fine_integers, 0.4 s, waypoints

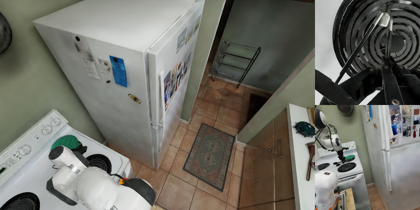R 519 -117 61, -1 -2 -100, -83 -56 2, 5. Camera -2 -45 1056, 24 -59 -77, -93 -38 1
51862,-11671,6118,27577,-14576,13,534

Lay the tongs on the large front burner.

47193,-16330,3497,27683,-14958,-66,0
